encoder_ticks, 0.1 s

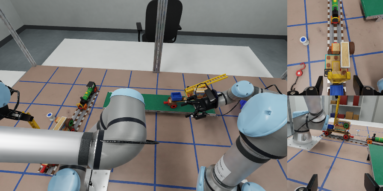R joints 70 -82 114 -62 -37 200, 404 -147 221, -21 93 -31, 97 25 8, 72. L joints 7 -51 -114 -110 66 106, 220 585 350, 40 -6 -92, -15 -99 0, 51. Camera -110 57 897, 67 3 -74, 6 -100 1
2849,1112,3345,1341,1623,4326,72,2128,1463,748,792,2793,3255,51

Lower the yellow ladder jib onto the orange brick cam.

2849,1112,3345,1341,1623,4326,72,2120,1464,735,807,2792,3246,52
